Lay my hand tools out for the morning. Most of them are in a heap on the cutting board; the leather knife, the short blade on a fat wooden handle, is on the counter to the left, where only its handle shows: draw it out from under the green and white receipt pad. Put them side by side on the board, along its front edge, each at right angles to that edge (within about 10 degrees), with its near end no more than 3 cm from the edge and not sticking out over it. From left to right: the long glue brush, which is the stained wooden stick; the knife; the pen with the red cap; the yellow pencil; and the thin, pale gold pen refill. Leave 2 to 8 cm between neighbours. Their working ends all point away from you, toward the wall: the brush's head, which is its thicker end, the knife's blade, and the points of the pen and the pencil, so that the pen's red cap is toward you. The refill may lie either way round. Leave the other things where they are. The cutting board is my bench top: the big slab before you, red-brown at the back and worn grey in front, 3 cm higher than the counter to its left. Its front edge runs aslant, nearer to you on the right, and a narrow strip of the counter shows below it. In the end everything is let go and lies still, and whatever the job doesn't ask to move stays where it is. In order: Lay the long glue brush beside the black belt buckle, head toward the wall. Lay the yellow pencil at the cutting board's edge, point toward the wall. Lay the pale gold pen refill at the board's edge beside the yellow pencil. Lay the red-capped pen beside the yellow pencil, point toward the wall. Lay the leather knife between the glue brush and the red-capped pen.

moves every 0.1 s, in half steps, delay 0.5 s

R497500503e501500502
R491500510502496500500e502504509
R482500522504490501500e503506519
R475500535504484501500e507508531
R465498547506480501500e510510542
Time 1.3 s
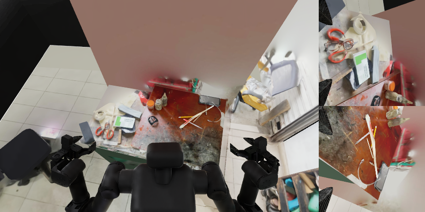C558 R611752346469559575593502537095e598763250 L390752350529558576593502463095e404764253

R453496554508476502500e510512550
R443494562508472502500e510512558
R435492566508468500500e512508565
R426490570509466498500e513506571
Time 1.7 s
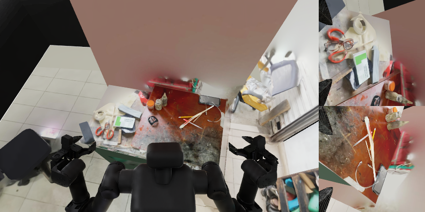C558 R608752349465557574591502541095e598764253 L390752350529558576593502463095e404764253

R417488572509462496500e511504577
R409484572510460492500e511500584
R404484568511458490500e511494585
R399484563511456488500e509488587
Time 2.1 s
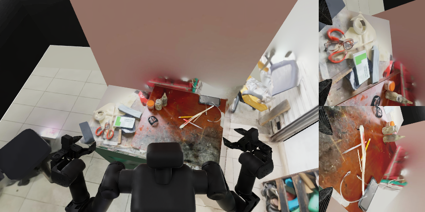C558 R598752360452554569582501557095e600766263 L390752350529558576593502463095e404764253

R399486556510456484500e508482589
R398488550511456480500e510474589
R400492544510454478500e510468587
R406500538508456475500e509462585
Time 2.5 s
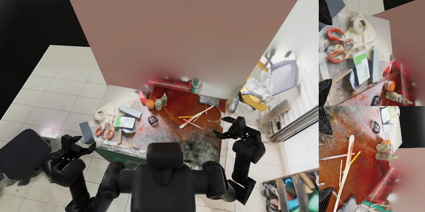C558 R580750374436552557563493577095e602766278 L390752350529558576593502463095e404764253

R413506531507458471500e508456581
R425514526508460469500e508452574
R438520523508462467500e509448568
R454526519507466465500e509446562
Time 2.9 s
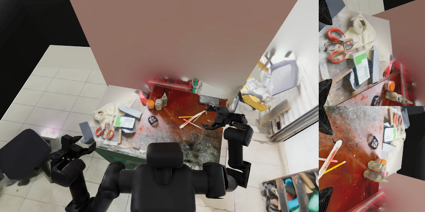C558 R559749384427557538534482592095e603762295 L390752350529558576593502463095e404764253

R468532519506470462500e508442556
R483536516504472462500e510442550
R500538516503474464500e509442544
R516538517503478464500e509442535
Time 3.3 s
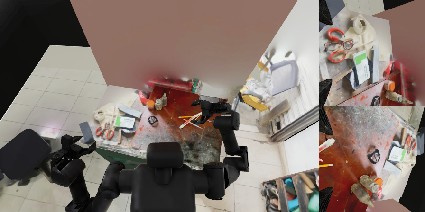C558 R542752390431570519500473596095e605754311 L390752350529558576593502463095e404764253

R531538516501482463500e511444530
R541536517501484463500e510446525
R549532517501486465500e510448519
R556528516500488469500e511452515
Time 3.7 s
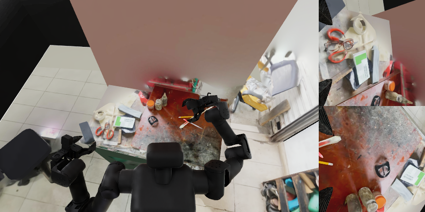C558 R536760393449585508471474592095e606743322 L390752350529558576593502463095e404764253

R558522515501492471500e510458511
R559518513500494475500e509462506
R555514512499494479500e507466506
R551512511499496481500e507472504
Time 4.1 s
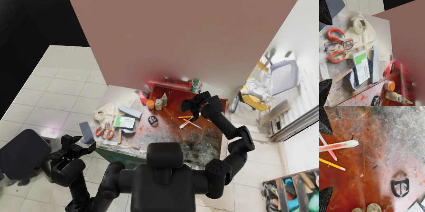C558 R540768395469595503454482587095e608734327 L390752350529558576593502463095e404764253

R541508509500498485500e505478503
R531504506499500489500e504484501
R522500504500500494500e504490501
R512500503e502494499
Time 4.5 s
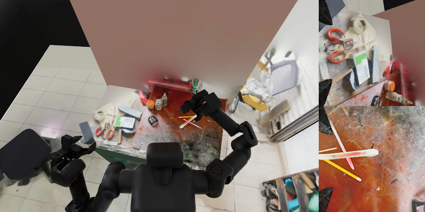C558 R551773397488599501445492583095e609725329 L390752350529558576593502463095e404764253

R506500501
hold
hold
hold
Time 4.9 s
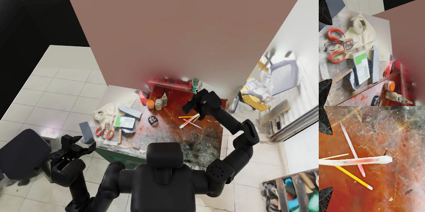C558 R558776398498600500443499582095e610721330 L390752350529558576593502463095e404764253

R500508498500500500460
R499516498500500500460
R497524495500500500460
R497526495500500500460e504482499
R498524493499500498468e506478501
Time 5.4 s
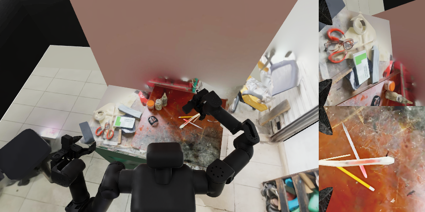C558 R560776399500600500442500582095e611720330 L390752350529558576593502463095e404764253

R502516499501500496479
R496516499502498500490
R497522495
R499526496e502492500
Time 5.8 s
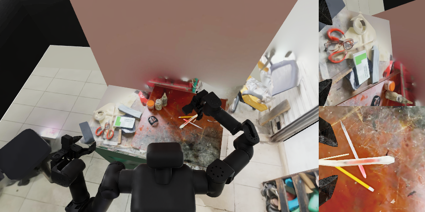C558 R559779398499600500442499582053e611721330 L390752350529558576593502463095e404764253

R499528496e499488504
R504520501
R504514501
R502512500
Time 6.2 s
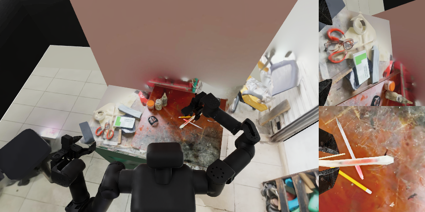C558 R558783398499600501442499582028e611719330 L390752350529558576593502463095e404764253

R500510498
R500508498
R500506500498500500473e499490504
R500504500498500500473e499490504
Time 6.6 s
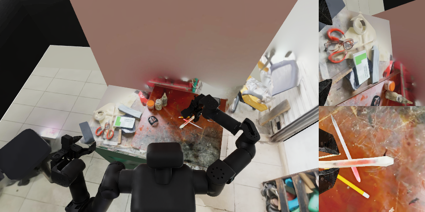C558 R558787398499600500442499581027e612718330 L390752350529558576593502463095e404764253

R501498502500500498483
R498498501500500500485
R498500501500500500485
R498500500500500500485
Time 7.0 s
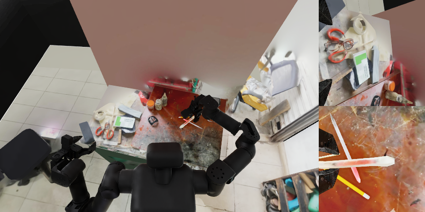C558 R558789397499600500442500582023e612718330 L390752350529558576593502463095e404764253

R498492500
R498484500
R498474501
R500470502
R500468502
R500468502e504472501
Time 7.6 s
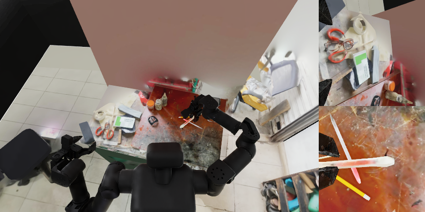C558 R559789397500600499443500582017e611717330 L390752350529558576593502463095e404764253

R500472502e504470501
R503480505
R501492502
hold
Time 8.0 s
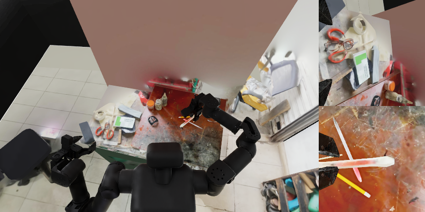C558 R559785397500600499442501582017e612715330 L390752350529558576593502463095e404764253

hold
R499496489500484500490
R500490484500468500490
R503488482500462500490
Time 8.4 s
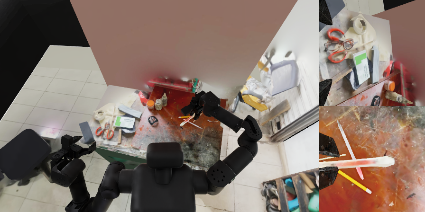C558 R558781398500600500442500582017e612711331 L390752350529558576593502463095e404764253

R504486483502464500490
R503486482502466500490
R500486484500464500490e503478497
R498488485500462498490e500478502
R501486490502464499490
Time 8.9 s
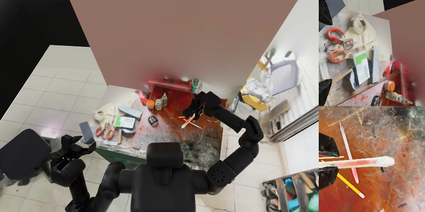C558 R558780396500600499433500574017e613711330 L390752350529558576593502463095e404764253

R497488489500464500490
R497492489500464500490
R492494490500464500490
R492494490500464500490
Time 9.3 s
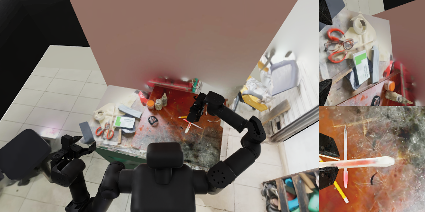C558 R558778391499600499415500552017e614709328 L390752350529558576593502463095e404764253

R490494489500464500490e488480513
R490496489500464500490e486478513
R491494494502462499490
R491498494502462499490
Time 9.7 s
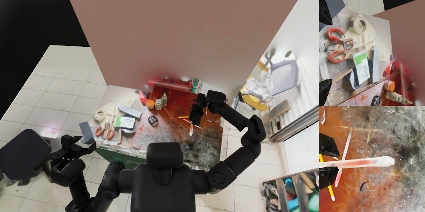C558 R557775388500600500404500526017e614707329 L390752350529558576593502463095e404764253

R487500493500462500490
R485500494500464500490
R485498496502464500490
R483498494500462500490
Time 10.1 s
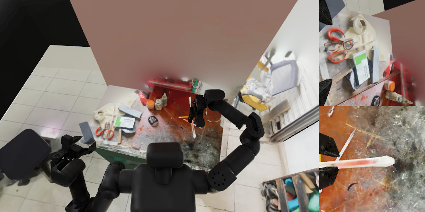C558 R556775385499600499400499499017e612704331 L390752350529558576593502463095e404764253

R483500494500462500490
R481502495500462500490
R481502495500464500490
R479502495500462500490
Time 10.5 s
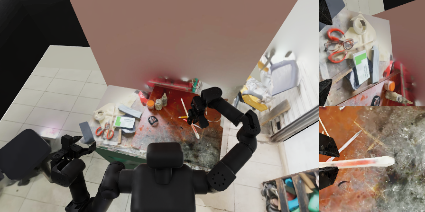C558 R554774383500600500404500471017e608704335 L390752350529558576593502463095e404764253

R478502496500462502490
R481494501500462500490e472396505
R484488504502454499490e473398501
R484486504503448497490e475418500
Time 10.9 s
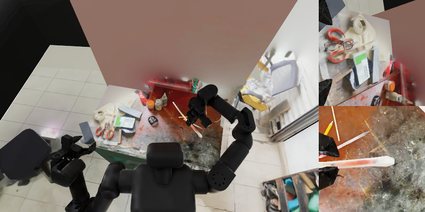C558 R552774381500600500416500446017e603704339 L390752350529558576593502463095e404764253

R481486503503444497490e480442499
R477486502502442499490e486462498
R471488501500444498490e490468498
R470492496500446498490
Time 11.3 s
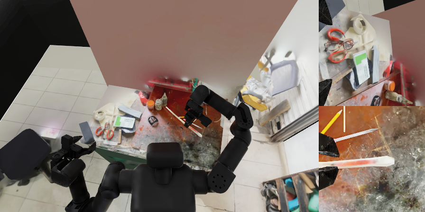C558 R547776379499600499432498427017e599696341 L390752350529558576593502463095e404764253

R472494495500450498490
R478498496500458498490e488450489
R481500501502462499490e484450490
R484496504503462497490
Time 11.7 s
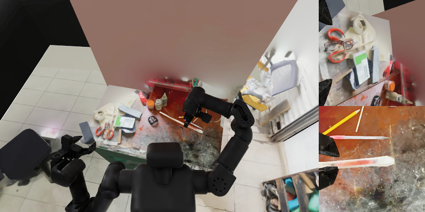C558 R544775380499600500456499410017e596687341 L390752350529558576593502463095e404764253

R481496503500462498490
R479498503500462498490
R478500505500462498490
R476502504500462498490
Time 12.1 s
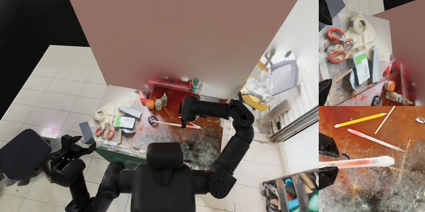C558 R538775380499600499489499401017e594680340 L390752350529558576593502463095e404764253

R476502506500464498490
R474500506500464498490
R473500508500464500490
R475500510500464500490
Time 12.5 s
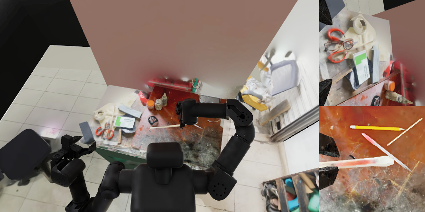C558 R533774381499600500517500401017e592675339 L390752350529558576593502463095e404764253

R485502509500480498490
R484504506500480498490
R477506509500470500490
R484506506500478500490
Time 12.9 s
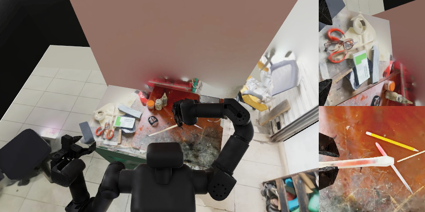C558 R529774382500600500540500409017e590674339 L390752350529558576593502463095e404764253

R484510506500480500490
R477512509500474500490
R480512507500478500490e477502510
R480514505499478498490e477502510
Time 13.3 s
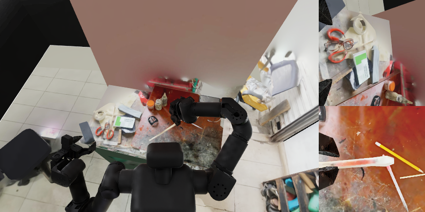C558 R524774383500600500559500419017e588674340 L390752350529558576593502463095e404764253

R479514511500474498490
R477518510500476500490
R480520507500478500490
R479520509500476500490
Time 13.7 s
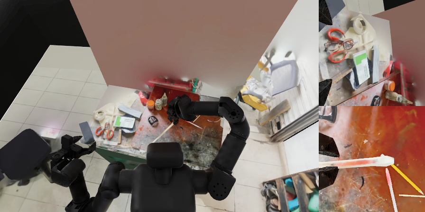C558 R520775385499600500573501431017e586675342 L390752350529558576593502463095e404764253

R477520509498476500490
R484516506498486500490
R484516506500486500490
R480518507500480500490
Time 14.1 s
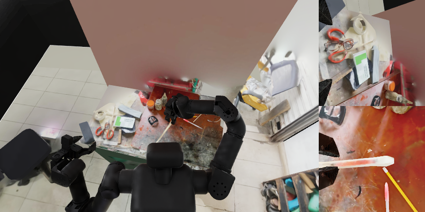C558 R516778386500600500584500445017e582676344 L390752350529558576593502463095e404764253

R475520508500480500490e466508512
R480518507500484500490e469504508
R492520506500492498490
R497522503
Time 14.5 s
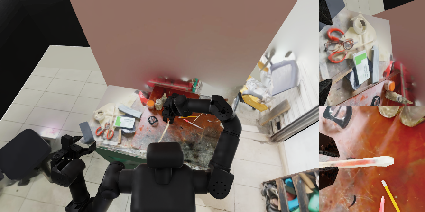C558 R512782388500600500591500460017e578680347 L390752350529558576593502463095e404764253

R498520500
R498514500
R498512501
R498510500
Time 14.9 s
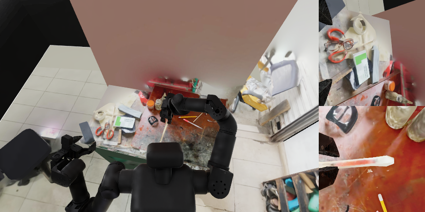C558 R508785389500600500596500471017e573681349 L390752350529558576593502463095e404764253

R498508500
R500504502502500500514
R498504500500498500513
R499502498500498500511
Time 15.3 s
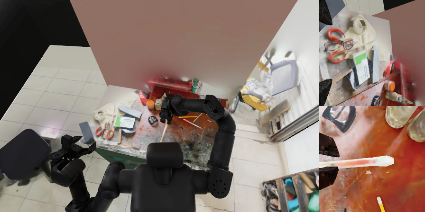C558 R508788389500600500596500471017e572683349 L390752350529558576593502463095e404764253

hold
hold
hold
hold
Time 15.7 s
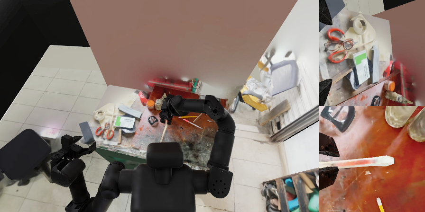C558 R508789389500600500596500472021e572683349 L390752350529558576593502463095e404764253

R500490502
R500478500
R500468502
R500466502e498476491
R500468502e498478493
R500480502500500498495
